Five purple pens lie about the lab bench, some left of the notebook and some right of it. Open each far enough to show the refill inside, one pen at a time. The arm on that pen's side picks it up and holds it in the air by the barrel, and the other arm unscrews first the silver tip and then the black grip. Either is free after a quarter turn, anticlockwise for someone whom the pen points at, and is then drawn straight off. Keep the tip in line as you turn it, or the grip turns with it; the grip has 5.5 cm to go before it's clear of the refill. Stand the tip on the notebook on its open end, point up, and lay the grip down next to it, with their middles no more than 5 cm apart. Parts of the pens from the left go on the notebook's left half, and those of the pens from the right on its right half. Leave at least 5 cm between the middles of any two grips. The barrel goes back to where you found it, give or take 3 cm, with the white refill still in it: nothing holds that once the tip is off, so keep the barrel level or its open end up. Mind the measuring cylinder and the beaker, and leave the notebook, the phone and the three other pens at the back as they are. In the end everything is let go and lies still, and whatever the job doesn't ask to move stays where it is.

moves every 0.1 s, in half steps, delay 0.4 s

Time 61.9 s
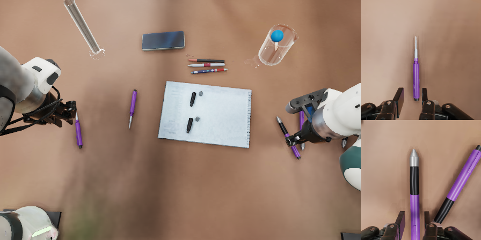C571 R591684295499600500594501533030e637527242 L415665305500600500596500526028e390521220

R499504502501500498471 L566488504500526496500
R500504500500500500473 L569488505500528496500
R502504501500500500484 L569486505502526496500
R502504501500500500487 L570486503502526496500
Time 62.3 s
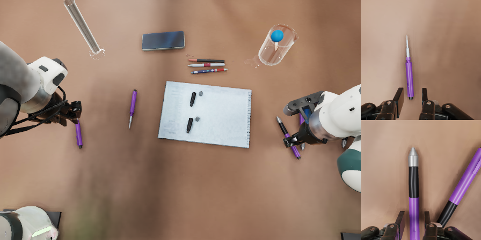C571 R591687296499600500594501533029e636528245 L421663306501600501598499520028e390521221

R500504500500500500487 L568486503502528496500
R500486500500500500487 L568488505502528496500
R500468500 L568488505502526496500
R500458500498488499490 L570488503502526496500
